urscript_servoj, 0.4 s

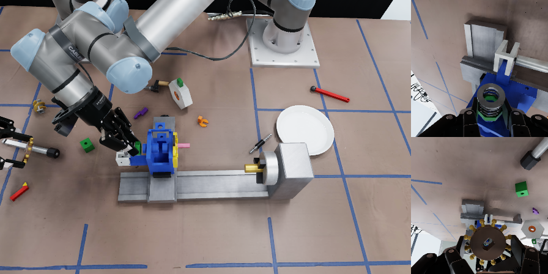R joints 57 -68 95 -79 -47 34, 562 -360 170, -2 82 -57, -99 -8 -8, 68. L joints -136 -135 -63 -86 130 29, 529 -121 135, 33 58 -75, -91 -2 -42, 34. Camera 869 17 792, -49 6 -87, 2 100 5
servoj([1.0016, -1.1896, 1.6668, -1.3802, -0.8193, 0.5941]) # right
rq_move(56) # right
servoj([-2.3784, -2.3574, -1.1019, -1.4961, 2.2716, 0.5044]) # left
rq_move(155) # left

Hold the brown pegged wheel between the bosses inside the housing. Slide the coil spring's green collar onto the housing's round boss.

rq_move(173) # right
servoj([-2.3735, -2.3463, -1.1226, -1.4822, 2.2725, 0.5105]) # left
rq_move(255) # left
